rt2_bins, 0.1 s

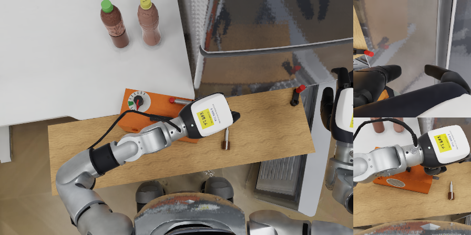R 318 -359 279, 80 -3 -60, 60 -1 80, 38, tips -19 96 190, -19 148 198, -18 100 111, -38 101 108, -57 106 101. L 264 -110 161, 11 -44 -89, 27 -85 46, 41, tips 10 94 193, 12 151 198, 12 102 112, 31 108 109, 50 113 101. Camera 117 22 891, 21 -1 -98, -5 -100 0

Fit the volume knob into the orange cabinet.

0 127 127 125 128 130 128 139 128 128 128 128 128 128 128 128 128 128 128 128 128 128 128 122 123 124 135 123 118 135 128 128 128 128 128 128 128 128 128 128 128 128 128 128 128
